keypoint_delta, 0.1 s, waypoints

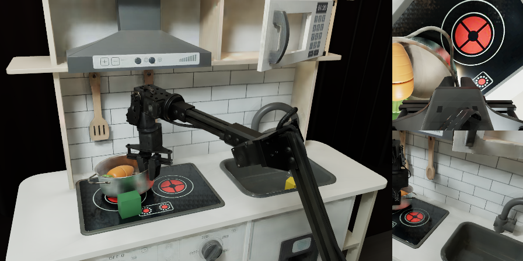R -82 332 580, 5 100 -5, 93 -6 -37, 7. Camera 391, 1 38 92, 100 -3 0

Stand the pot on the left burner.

R497484488496499505484501511
